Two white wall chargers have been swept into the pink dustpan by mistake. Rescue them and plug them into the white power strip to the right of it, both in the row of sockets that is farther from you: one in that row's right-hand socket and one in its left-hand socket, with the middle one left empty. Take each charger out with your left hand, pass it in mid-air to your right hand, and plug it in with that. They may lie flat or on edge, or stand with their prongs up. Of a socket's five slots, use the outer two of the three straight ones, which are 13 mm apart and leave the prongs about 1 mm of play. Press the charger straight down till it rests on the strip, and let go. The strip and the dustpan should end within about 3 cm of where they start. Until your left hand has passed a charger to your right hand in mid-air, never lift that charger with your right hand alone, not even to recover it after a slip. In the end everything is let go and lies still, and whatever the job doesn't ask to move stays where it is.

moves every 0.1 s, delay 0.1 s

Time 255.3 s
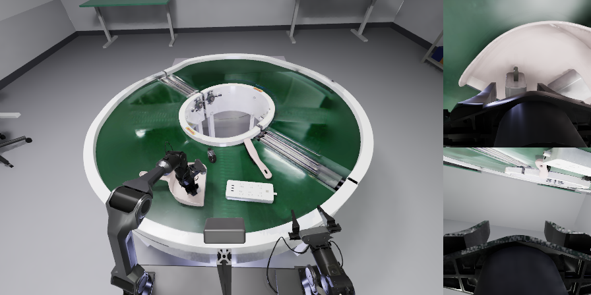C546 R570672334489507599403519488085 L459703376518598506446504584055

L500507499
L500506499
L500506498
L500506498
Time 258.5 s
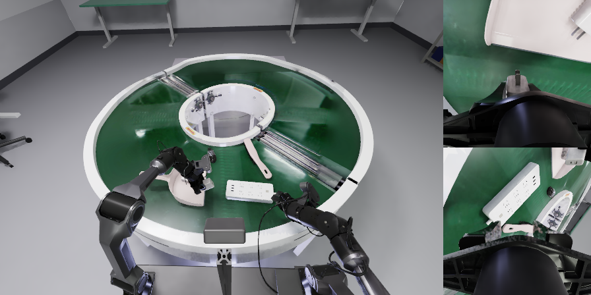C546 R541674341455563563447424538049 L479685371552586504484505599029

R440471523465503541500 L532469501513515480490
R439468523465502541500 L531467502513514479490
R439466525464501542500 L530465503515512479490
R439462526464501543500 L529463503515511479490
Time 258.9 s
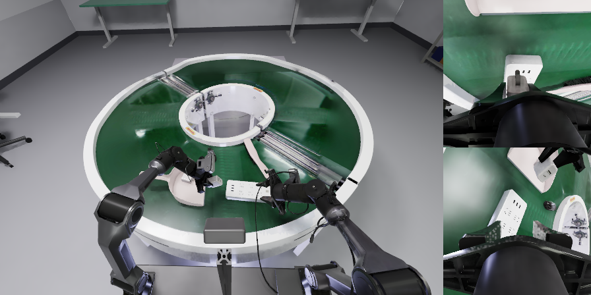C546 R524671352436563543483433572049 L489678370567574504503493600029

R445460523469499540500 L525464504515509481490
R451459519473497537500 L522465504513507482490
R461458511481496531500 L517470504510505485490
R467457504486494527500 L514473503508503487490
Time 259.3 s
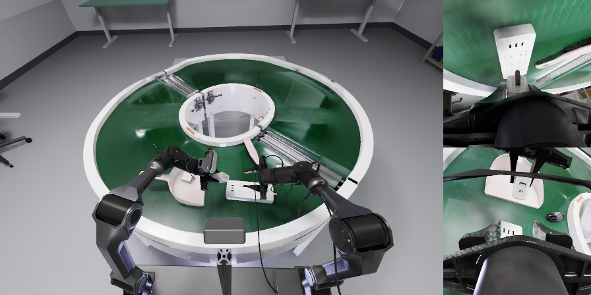C546 R512670365421553531509460591049 L495670370578563505512477597029

R475457495494493521500 L510478503504501490490
R480457488499492517500 L507481502502499491490
R484457484502491514500 L506483502500498493490
R485457483503490513500 L505484502500498493490
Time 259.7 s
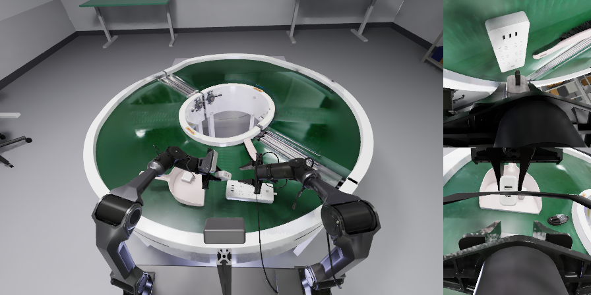C546 R510669368418550530515469594049 L497668370580560506513473595029

R485457482504490512500 L505484501500498493490
R485457482504490512500 L505484501500498493490
R487463482503491511500 L504487501500499495490
R490471483502492509500 L502492501499499497490
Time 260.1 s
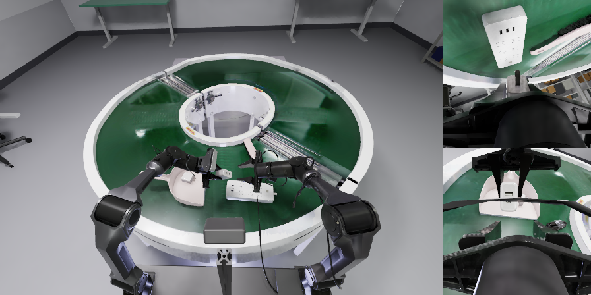C546 R508663367415544529514467593049 L498665371582556507511472595029

R493482485501493506500 L501496500
R495490488500495503500 L501496501
R497496492500496502500 L501497500
R498498496 L501498500
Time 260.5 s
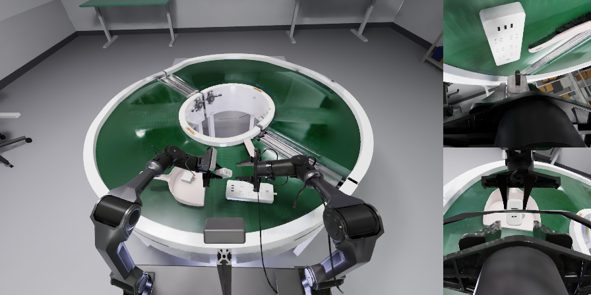C546 R506659364411540524511467594049 L498664371583555508510472595029

R499500498
hold
hold
hold
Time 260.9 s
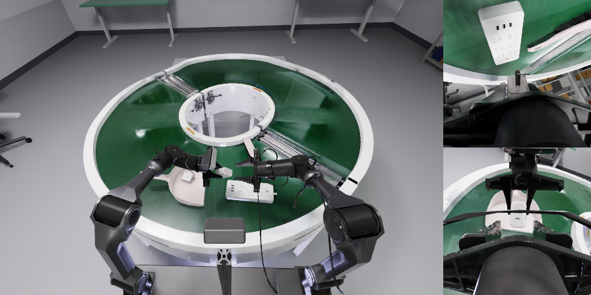C546 R506658363411539524510467594049 L498664371583555508509472596029

hold
R492504502499502500500
R483507504499503500500
R476510506498505500500
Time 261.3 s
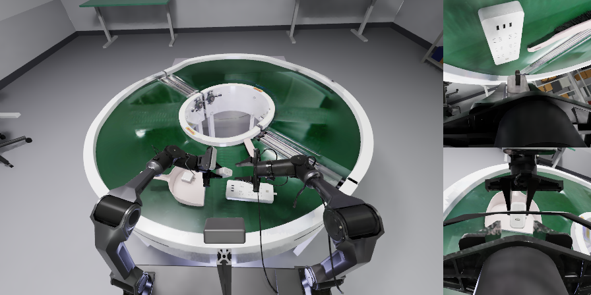C546 R504658363411538524511467594049 L498664372583555508509472596029

R474514508498506500500
R479514509498505500500
R484514508498505500500
R491511506498504499500
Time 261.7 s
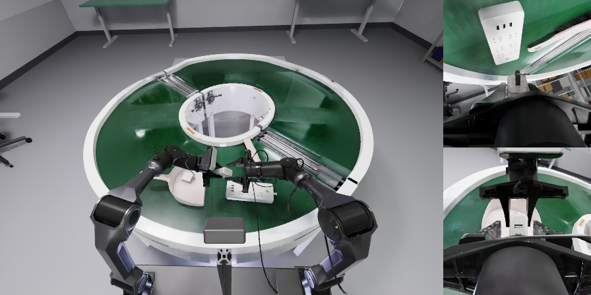C546 R495660365411537527515468593049 L498664371583555508509472596029

R495509504499503499500
R498508502
R500508501
R501508500
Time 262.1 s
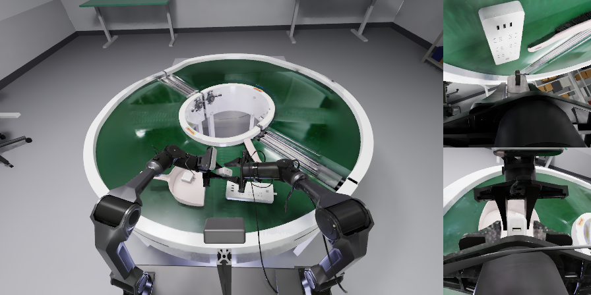C546 R494661366412537529517468593049 L498664371583555508510472596029

R501508500
R501507500
R501507500
R501506500
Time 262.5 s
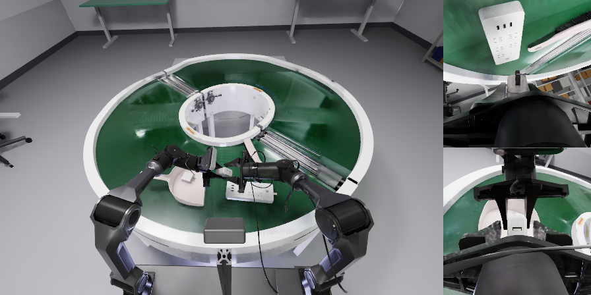C546 R494661366412537529518468593049 L498664371583555508510472596029

R500504500
R500502500
hold
R500501499500499499460
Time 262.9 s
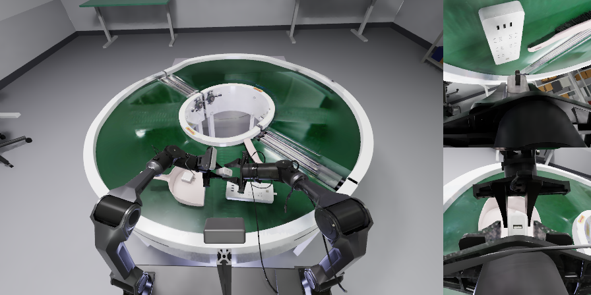C546 R494662366412538530518468593049 L498664371583555508510472596029

R500501500500499499460
R500500500499500500466
R500500500499500500473
R500500500499500500473
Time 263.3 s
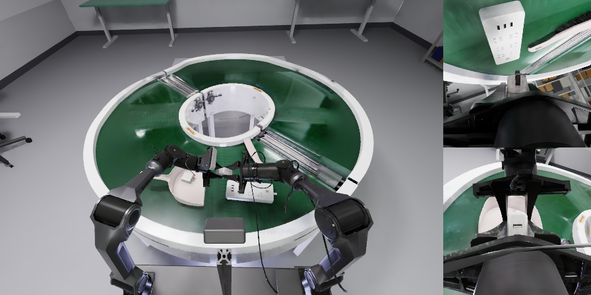C546 R494662366412538529517468593028 L498664371583555508510472596029

R500499500500500500473
hold
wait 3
L500500501501500500524
L500500501501500500524
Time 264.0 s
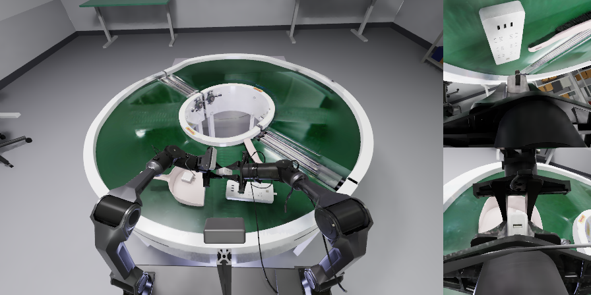C546 R494662366412539529517469593028 L498664371583555508510472596031

L500500501500500500520
hold
hold
hold
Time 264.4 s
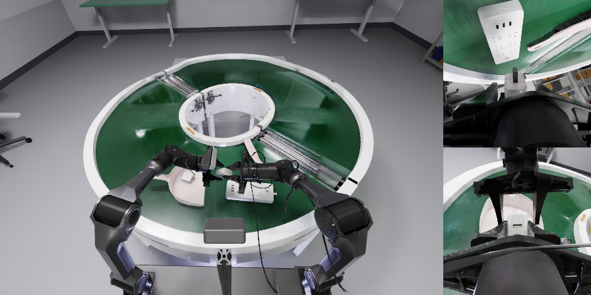C546 R494663366413539529517469594028 L498664371583555508510472595051

hold
L491496499501500500500
L482490498501499500500
L467487495496494501500
L457488492490490503500
R498503497496497497490 L463506494476481508500
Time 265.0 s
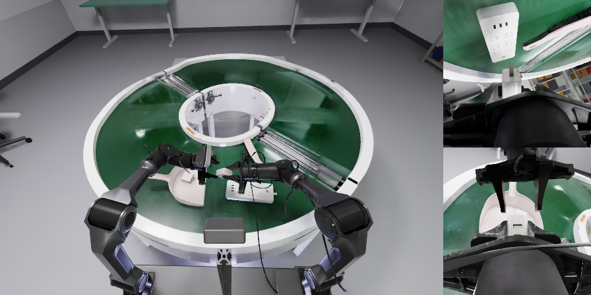C546 R494663366413539529517469593028 L490658372583555512504473596051

R497508495493493493490 L473523497465474511500
R501519494487491483490 L481534501460467513500
R505529493482489475490 L484538504460464514500
R520537501479496466490 L485539507463461514522
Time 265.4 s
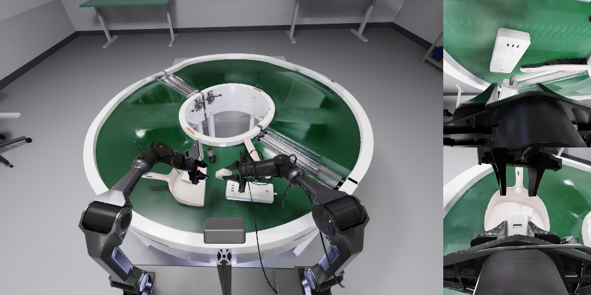C546 R494666365417553517505477597028 L481666373571569514472509596051

R534542510479503460490 L484539508465459515522
R547541523484512457490 L482537510469457516511
R554538533490519457490 L480535510472456517500
R543535528496517469490 L478533512476454517500
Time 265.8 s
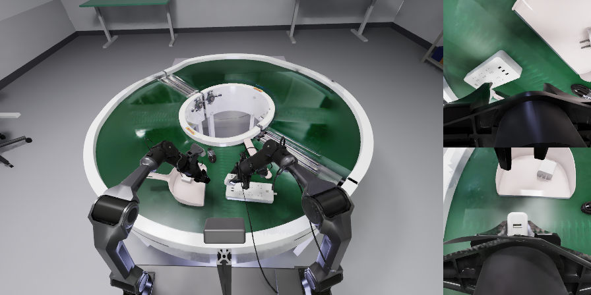C546 R505679369447585504504497600028 L474678376553584514430533563072

R529533521500512481490 L477531513479453518500
R515526513502506491490 L475529515483451518500
R508519510503504495490 L474527516486451519500
R506512510505503496490 L473524518491450518500
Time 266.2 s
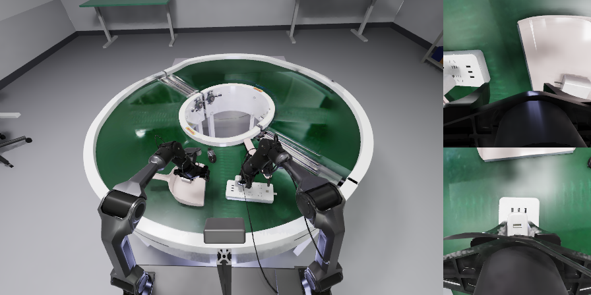C546 R511687371460592503511501599028 L467687378530594515405529508072

R506507511505502497490 L472522520494449518500
R506505510505502497490 L471519521498448518500
R506504510505502497490 L470516524501448518500
R506504510505502497490 L470513525506448517500
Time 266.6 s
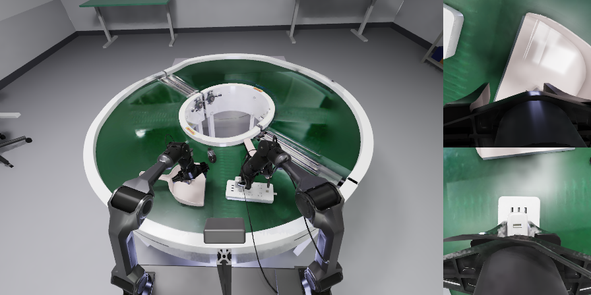C546 R510688371460592504511501599028 L459693381505599516414513451072

R506504510505502497490 L470510526509449517500
R505503508504502497490 L472506524511455515500
R504501505503501498490 L474503524513461514500
R502500503 L477500520512471512500
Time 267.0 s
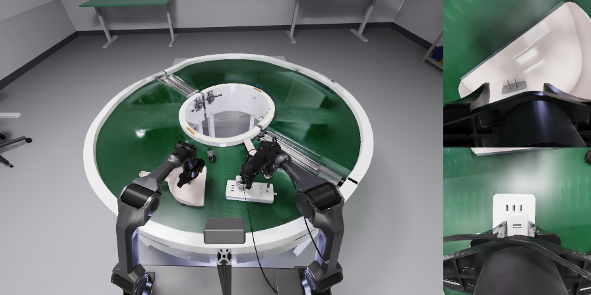C546 R512689373463593508512497599028 L454697384485597517452508413072

L479498518511479511500
L482496515509489510500
L484496512507496510500
L485495510506501510500
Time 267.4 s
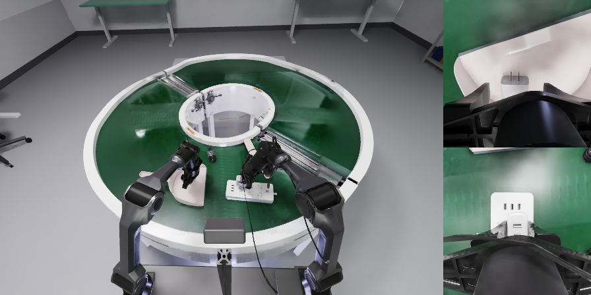C546 R512689374463593508512496599028 L453697386479596518471511405072

L486495509505503510500
L486495509505503510500
L485495509505503510500
L486496509505503508500
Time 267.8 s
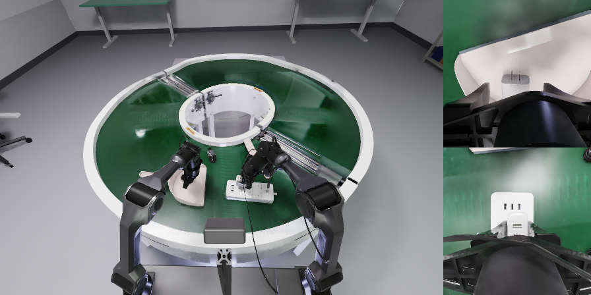C546 R512689373463593508512496599028 L452697386477595519470512405072

L488496507504502507500
L491497505503502505500
L494498503501501504500
L497499501
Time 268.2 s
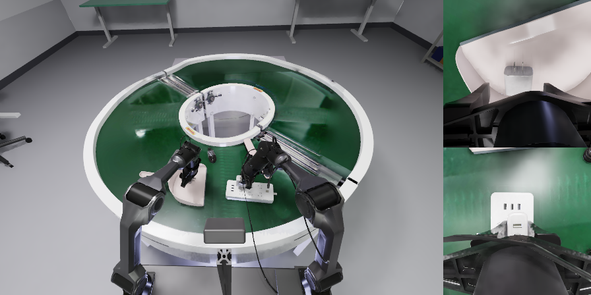C546 R512689373463593508512496599028 L450696388472593523468513406072

L498500500
hold
hold
hold
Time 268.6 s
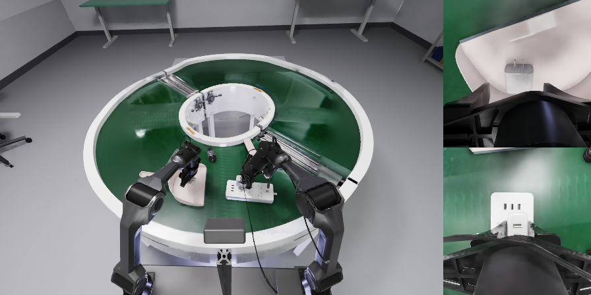C546 R512689374463593508513496599028 L450696388472593523467513406072

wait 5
R501502501499501500490
R501504503
R501506503
R501507503498501500490
R501508503
R501509503
R501507502
R502506502
R503505502
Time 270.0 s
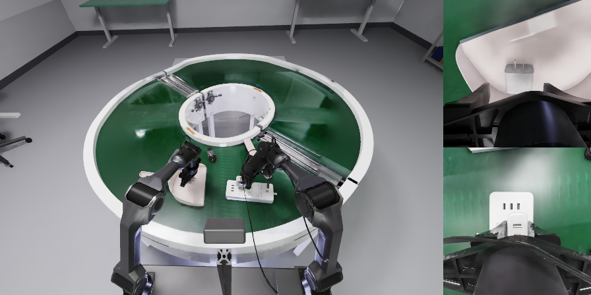C546 R512691374464593508513497599028 L450696388472593523467513406072

R504505501498501499490
R505505501
R506506501
R506505501
R505505501
R504505500
R504505500
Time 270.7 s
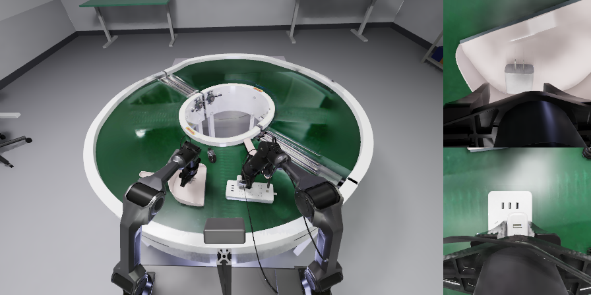C546 R513691374464593508514497599028 L450696388472593523467513406072

R504505500
R503505500
R502503499
R501502500
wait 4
R500498499501500500490
R499494499502500499490
R497493499
R494493497
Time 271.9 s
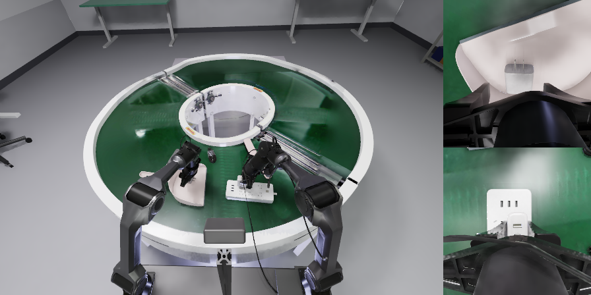C546 R513691375464593508514497599028 L450696388472593523467513406072

R493493497
R494493497
R494493498
R494493498
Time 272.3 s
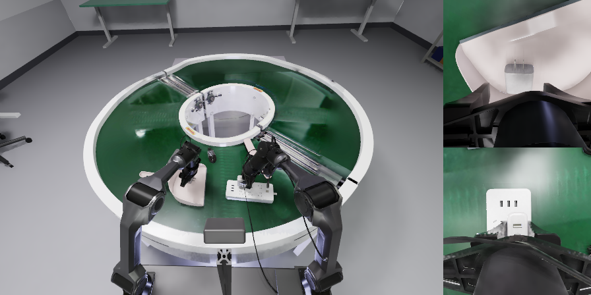C546 R513691375465593508514497599028 L450696388472593523467513406072

R494493497
R495493498
R496493499
R498494499
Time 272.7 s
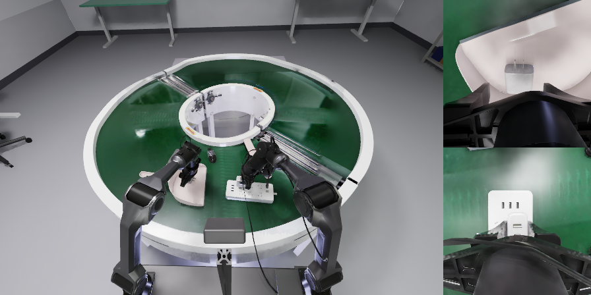C546 R512691374465594508514497599028 L450696388472593523467513406072

R499495500
R500497500
hold
hold
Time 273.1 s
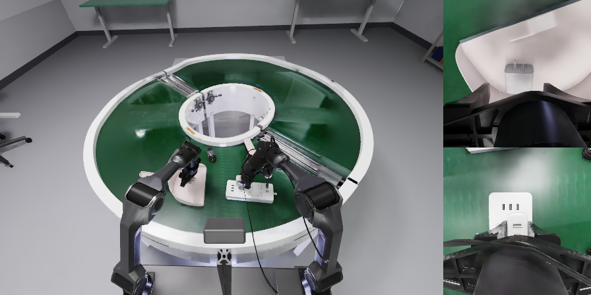C546 R512690374465593509514496599028 L450696388472593523467513406072

hold
R500501500
R500503500
R500504500499500500490
R500506499
R500507499498500499490
R500508499
R500508499
R500507500
R500508500
R500507499
R500506500
R500504500
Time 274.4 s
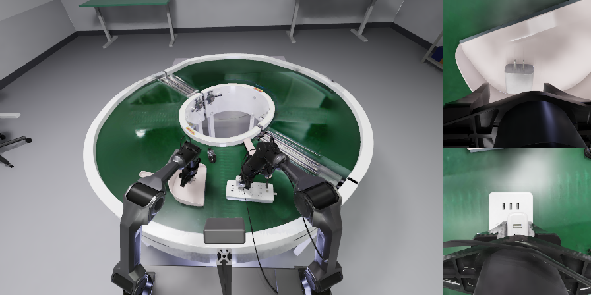C546 R512691374466594508514497599028 L450696388472593523467513406072

R500502500
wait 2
R500503501
R501504502499500500490
R502504501
R503504501499501500490
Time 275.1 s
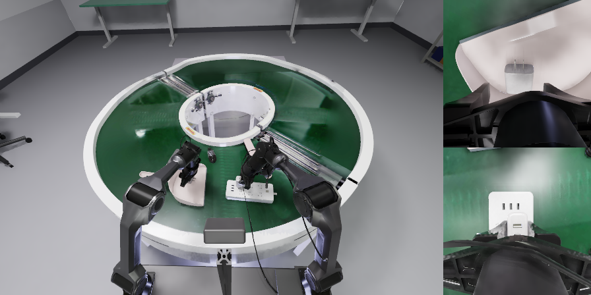C546 R512691374466594507514497599028 L450696388472593523467513406072

R504504501
R504504501
R505504501
R505504501
R506504501499502500490
R507504500
R506504500
R506505500
R506505500
R506504500
R506504500
R506504500
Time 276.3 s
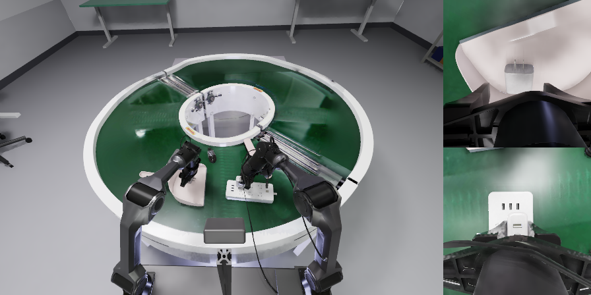C546 R512691374465593507515498599028 L450696388472593523467513406072

R505504500
R504504500
R504503500
R503503500
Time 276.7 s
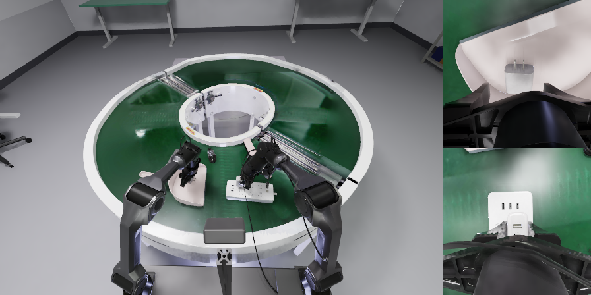C546 R512691374464593507516498599028 L450696388472593523467513406072

R506503500
R508502500499501498490
R508502500
R505502500
hold
R498497500
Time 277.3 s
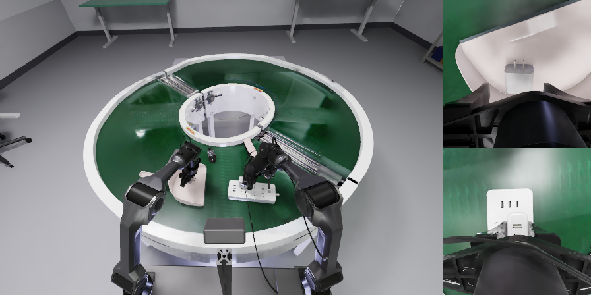C546 R515693374467594507517499599028 L450696388472593523467513406072

R498496501
R498496500
R498497501
R498497501
R498497501
R498497501
R498497501
R498498501
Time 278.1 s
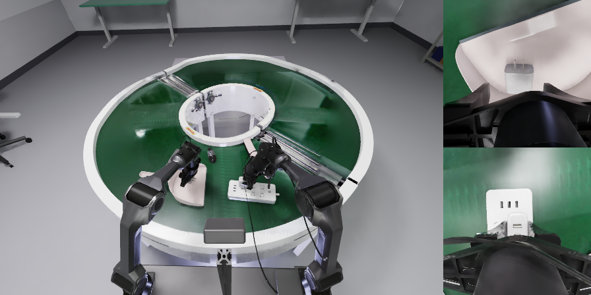C546 R515693374467594507517499598028 L450696388472593523467513406072

R498498500
R498498500
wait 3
R500502499502499501490
R500505499504498502490
R501507498503498502490
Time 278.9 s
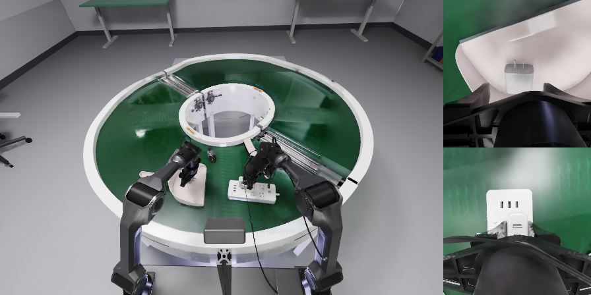C546 R515694374467594507516498599028 L450696388472593523467513406072

R500507499502499502490
R500505500
R500505500
R501505500
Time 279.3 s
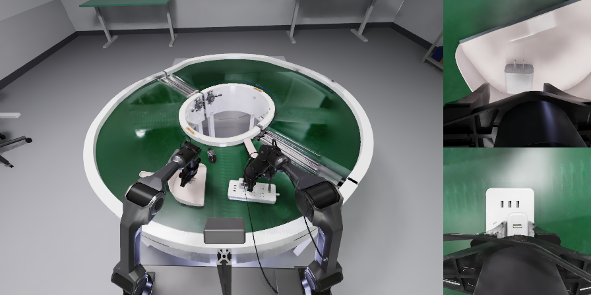C546 R515695374466594508514497599028 L450696388472593523467513406072

R501504500
R501504500
R501504500
R501504500
R501504500
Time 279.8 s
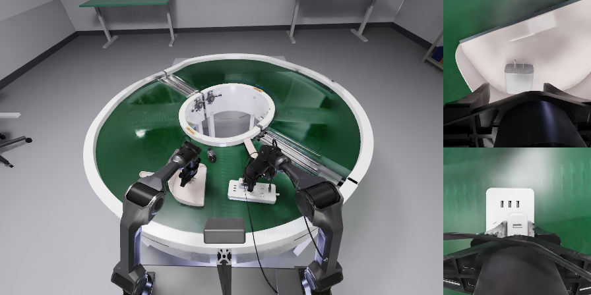C546 R515695374465593509514496599028 L450696388472593523467513406072

R500504500
R500504500
R500503500
R500503500
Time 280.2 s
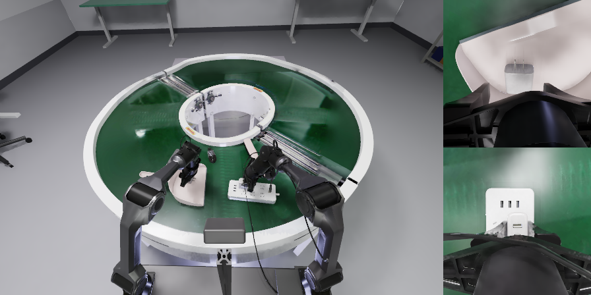C546 R515695374465593509515496599028 L450696388471593523467513406072

R500503500
R500502500500500500521 L499509501499500500500
R500500500500500500521 L498518501497499501500
R501494500500500500517 L497526502496499502500
R502487499 L497530502495499502500
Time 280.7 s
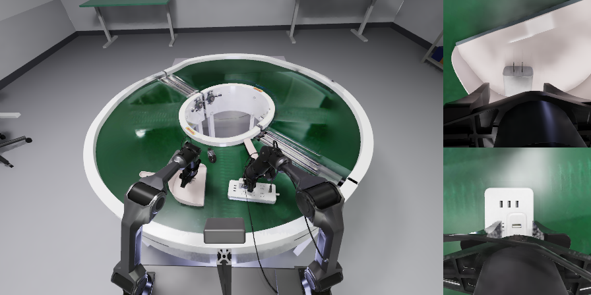C546 R515696374465593510515495599047 L449700388470593520467509406072

R504476499 L498525503497499502500
R506465499501500501500 L497518504498499501500
R508460498 L498510505
R509460497 L498505504
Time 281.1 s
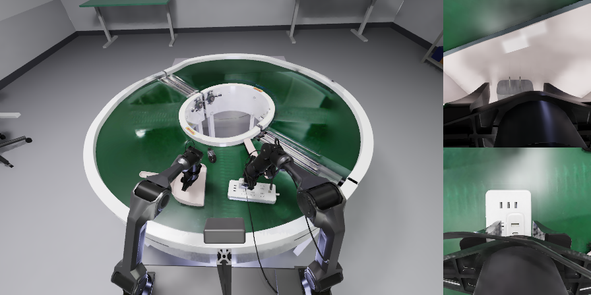C546 R516689375463592511516495599047 L448708388468593515467504406072

R509467496 L499502503
R508473496 L500500503
R506481496 L500499502
R505487497
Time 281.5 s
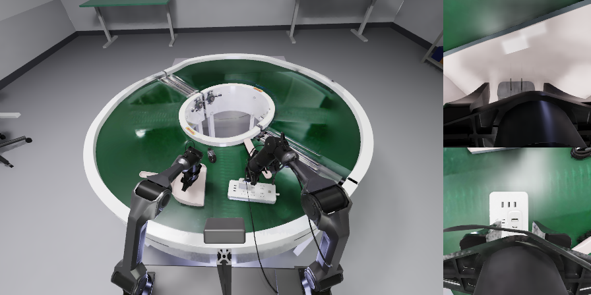C546 R517682374463592511516495599047 L448708388468594515467505406072

R504491498
R503492499
R503492499
R503492499
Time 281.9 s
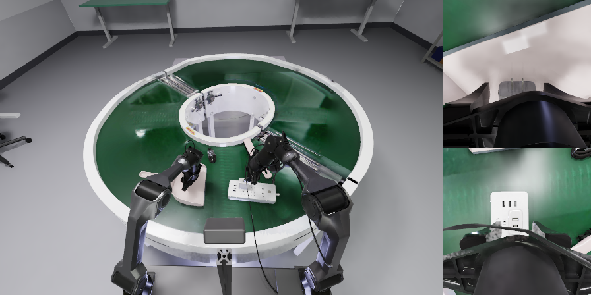C546 R517682374463592511516495599047 L448708389468594516468505405073

R503493499
R502495499
R501498499
hold
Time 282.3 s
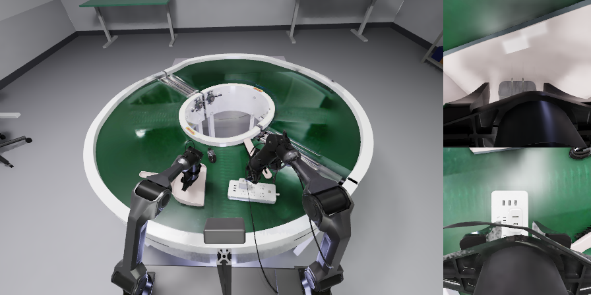C546 R518680374464593511516495599047 L448708389468593516468505405073

hold
L500500500500500500460
L500500500500500500460
L500500500500500500460
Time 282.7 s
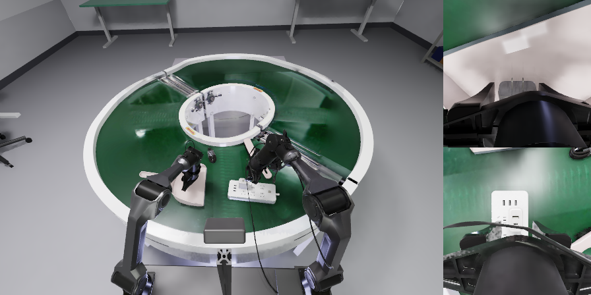C546 R518680374464593511516495599047 L448708389468593516468505405048

L500500500500500500460
L500500500500500500460
L500500500500500500460
hold
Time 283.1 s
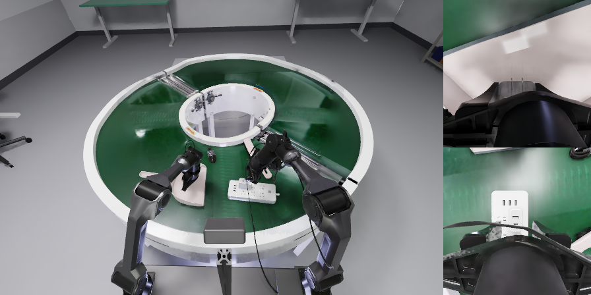C546 R518680374464593511516494599047 L448708389468593516468505405048

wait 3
R499498499500501501500 L502490500502501499490
R498497497500502503500 L503479501504501499490
R497494494498503505500 L507460500508503497490
R496491493497505508500 L510445498511505495490
R495488492497506511500 L528448498514520493490
R494486490496507512500 L548459498516535491490
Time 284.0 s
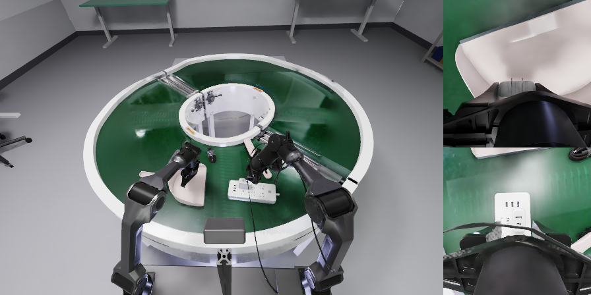C546 R518677372459591511520497598047 L450694390474592528465517408048

R493486491496507513500 L566481499518547492490
R492485492496507514500 L576495500519552492490
R492485492496507514500 L577501498523553494490
R492484492496507514500 L577500496527552495490
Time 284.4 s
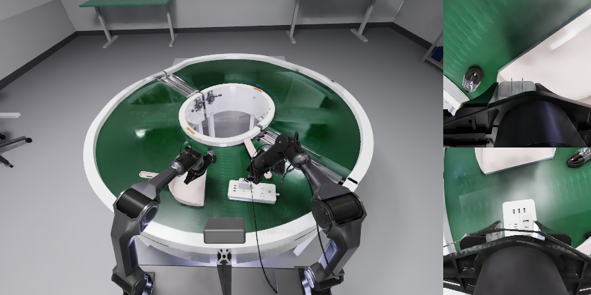C546 R517671369449585511527504596047 L469692391501587549426534442048

R492483493496508514500 L573492493533549496490
R492483494496508514500 L571485491537546496490
R492483495496508515500 L562475488542541498490
R492483496496508515500 L554469487545536498490
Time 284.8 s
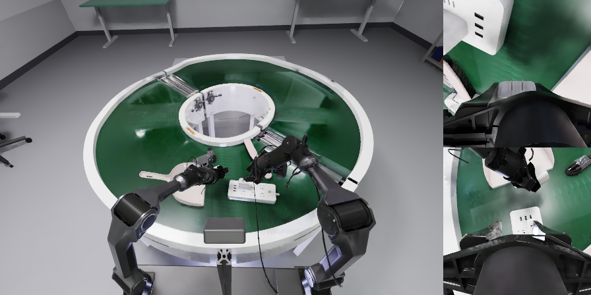C546 R516665366439578513534511594047 L492693387535567565409541507048

R493488499497506511500 L539469492535524497490
R493487499497506511500 L529463491541520500490
R493486499497507513500 L521457489547517501490
R492483498496508515500 L511450485555515505490
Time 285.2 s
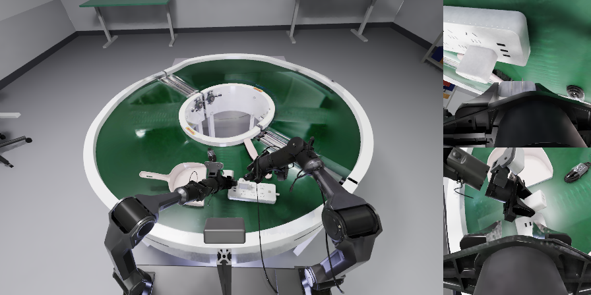C546 R515661364434573515537514592047 L500688382550548572414529541048

R491482498496508516500 L503444483559511508490
R488483500496508516500 L494443485555504508490
R484485501496508515500 L487445487550499507490
R480491504496507512500 L485452492540496504490
